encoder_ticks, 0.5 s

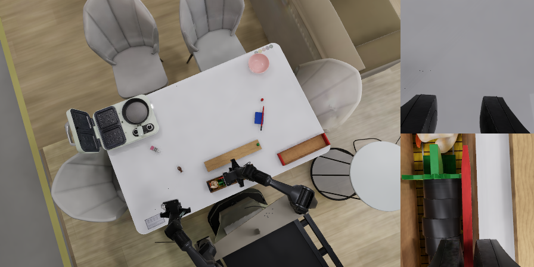R joints 39 106 -86 9 59 -50, 306 -6 105, 7 28 -96, 100 -8 5, 6. L joints 20 77 -56 -18 58 42, 286 341 159, 35 -11 -93, -27 -96 1, 25. Camera 401 135 1497, 13 -5 -99, -42 -91 -1
2494,3256,1070,2151,2723,1479,6,2271,2921,1410,1841,2705,2526,25

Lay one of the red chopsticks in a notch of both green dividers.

2497,3270,1067,2178,2733,1471,4,2271,2921,1410,1841,2705,2526,26
